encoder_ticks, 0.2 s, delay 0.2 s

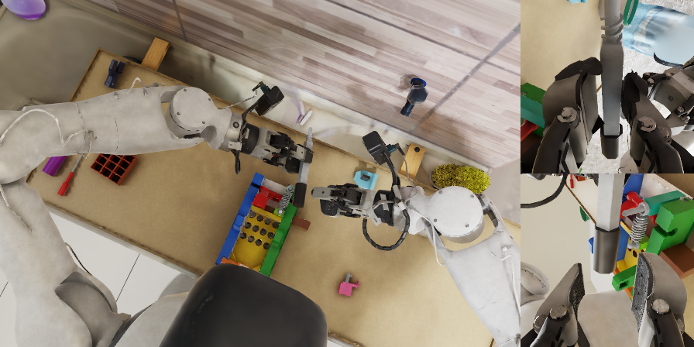R joints -128 46 131 -103 91 -2 53, 368 -45 179, -12 86 -50, 9 -49 -87, 39. L joints 139 47 -132 -105 -105 -8 -30, 430 11 151, 16 -91 -38, 22 -34 91, 15. Camera 189 1 1060, 19 8 -98, 40 -91 0
591,2572,3534,875,3080,2027,2650,39,3634,2588,548,850,856,1956,1708,15

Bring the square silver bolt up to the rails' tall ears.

697,2552,3519,776,2957,2039,2536,39,3637,2584,551,845,859,1951,1715,0
